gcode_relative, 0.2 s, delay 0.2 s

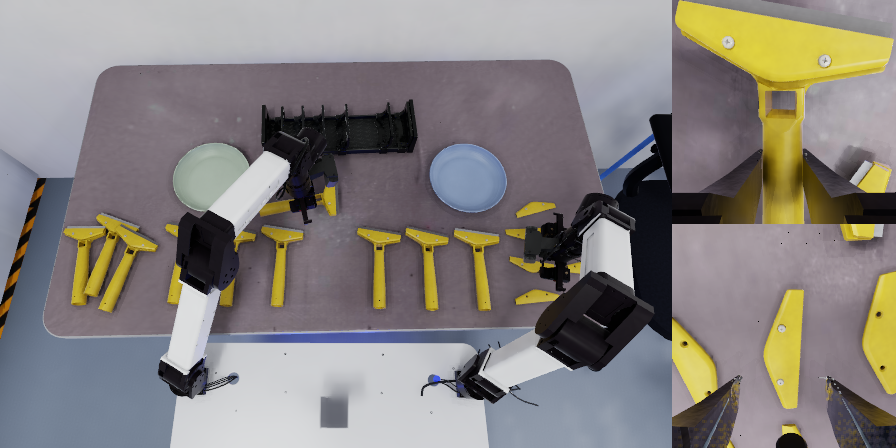R 267 -483 57, 0 0 -100, 98 -18 0, 53. L 409 75 52, 2 -5 -100, -97 -23 0, 24. Camera 11 -6 964, 35 0 -94, 1 -100 0

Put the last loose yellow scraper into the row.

T1 G91 G1 X0.0 Y0.0 Z0.0 A0.0 B0.0 C0.0 S52.7
T2 G91 G1 X-39.3 Y-18.1 Z-3.3 A0.0 B-0.1 C20.9 S0.0
